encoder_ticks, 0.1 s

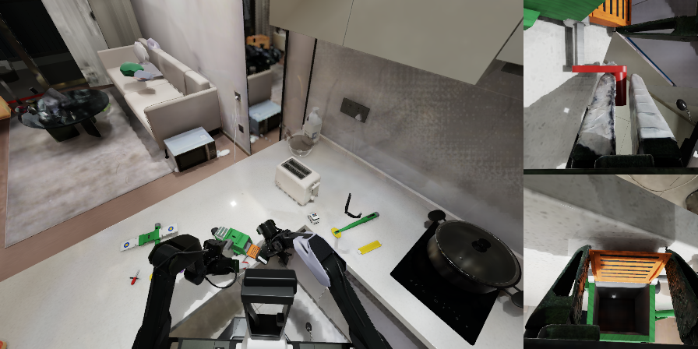R joints 41 140 -98 17 7 154, 377 34 21, 18 42 -89, -92 40 0, 54. L joints -23 124 -29 -55 -32 -25, 316 94 38, 30 -75 -59, -30 -66 69, 12. Camera -50 2 966, 70 3 -72, 4 -100 0
2513,3645,933,2240,2123,3804,54,1789,3457,1716,1426,1685,1765,12

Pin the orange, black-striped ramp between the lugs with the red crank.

2513,3645,933,2240,2123,3804,41,1789,3467,1682,1447,1687,1766,7
